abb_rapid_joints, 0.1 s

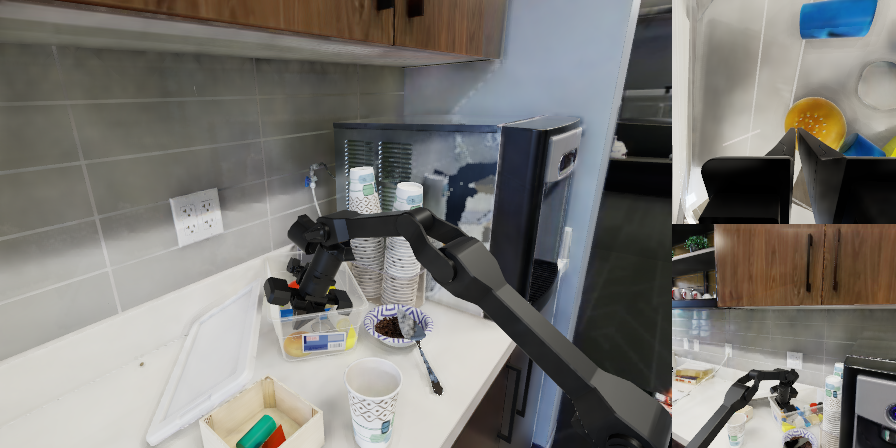R joints -5 149 133 -55 -18 26, 576 1 60, 34 28 -90, -40 -82 -40, 2. Camera 43 453 513, 64 -70 -32, -75 -66 -4
MoveAbsJ [-5.2,148.7,133.1,-55.2,-17.7,25.7], vmax, fine, tool0;
g_MoveTo 2.1;

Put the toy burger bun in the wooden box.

MoveAbsJ [-5.2,149.6,132.3,-53.7,-17.7,25.6], vmax, fine, tool0;
g_MoveTo 4.0;
